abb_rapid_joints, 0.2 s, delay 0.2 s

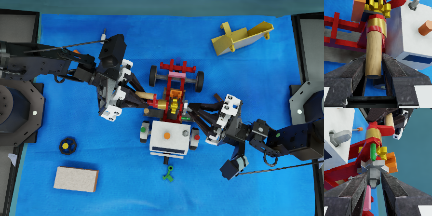R joints 24 11 54 52 -69 -88, -17 -59 129, 40 91 -10, 38 -7 92, 15. L joints 14 -5 48 -109 30 104, 4 55 132, -27 -84 -47, -92 9 37, 13. Camera -136 20 657, 23 -1 -97, 1 -100 1
T_ROB_R: MoveAbsJ [24.3,11.3,53.6,52.5,-68.7,-87.7], vmax, fine, tool0;
T_ROB_R: g_MoveTo 15.2;
T_ROB_L: MoveAbsJ [14.0,-4.6,48.4,-109.5,29.8,103.6], vmax, fine, tool0;
T_ROB_L: g_MoveTo 13.4;

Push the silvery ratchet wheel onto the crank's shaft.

T_ROB_R: MoveAbsJ [23.1,10.9,52.8,51.3,-66.8,-88.0], vmax, fine, tool0;
T_ROB_R: g_MoveTo 0.0;
T_ROB_L: MoveAbsJ [14.0,-4.6,48.4,-109.6,29.8,103.6], vmax, fine, tool0;
T_ROB_L: g_MoveTo 0.0;
